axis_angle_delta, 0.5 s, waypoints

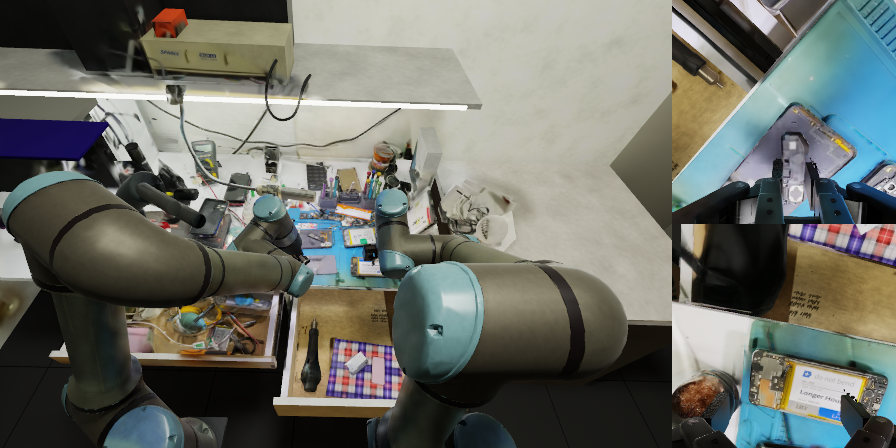R 500 -194 90, 18 -13 -98, -15 98 -15, 88. L 526 80 34, 17 -19 -97, 74 67 0, 21. Camera -79 -17 920, 65 -2 -76, 1 -100 3

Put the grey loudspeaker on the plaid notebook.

right position: 0.0 0.0 0.0; gripper: 8.7
left position: -7.2 -6.2 3.3; rotation: -0.05 -0.14 -0.99 21.4; gripper: 0.0
